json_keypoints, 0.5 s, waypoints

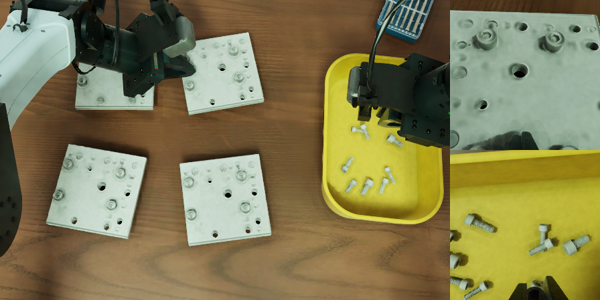R 384 -224 103, 7 23 -97, 98 -18 2, 9. L 477 51 48, 7 -78 -63, -99 -14 6, 0. Camera 142 4 712, 30 -2 -95, 0 -100 2
{"right": {"points": [375.7, -252.0, 219.0, 369.6, -221.4, 102.2, 397.7, -226.5, 102.9]}, "left": {"points": [468.7, 144.2, 123.5, 467.5, 49.6, 49.0, 487.2, 52.4, 47.9]}}

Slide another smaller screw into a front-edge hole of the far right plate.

{"right": {"points": [377.7, -216.9, 231.1, 400.8, -177.8, 119.4, 420.3, -187.8, 122.1]}, "left": {"points": [466.8, 145.6, 108.6, 463.7, 52.2, 32.7, 483.5, 55.1, 31.0]}}
